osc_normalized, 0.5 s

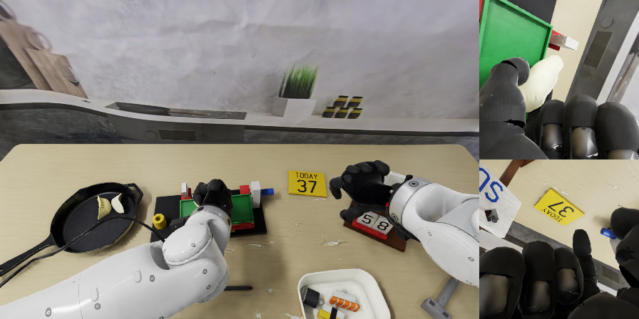R 475 -227 152, 0 26 -97, -100 -1 0, 30, tips -42 -143 187, -24 -179 187, -26 -129 97, -21 -133 86, 2 -125 79. L 519 83 80, 30 43 -85, 95 -24 21, 15, tips -29 136 199, -12 155 191, -20 121 110, -9 124 99, -1 121 84. Camera 163 -12 615, 70 1 -72, 0 -100 -1

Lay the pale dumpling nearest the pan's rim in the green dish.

[0.000, 0.000, 0.000, 0.000, 0.000, 0.000, 0.37, 0.000, 0.000, 0.000, 0.000, 0.000, 0.000, 0.000, 0.000, 0.000, 0.000, 0.000, 0.000, 0.000, 0.000, 0.000, 0.017, 0.006, -0.097, 0.000, 0.000, 0.000, 1.00, 0.000, 0.000, 0.000, 0.000, 0.000, 0.000, 0.000, 0.000, 0.000, 0.000, 0.000, 0.000, 0.000, 0.000, 0.000]
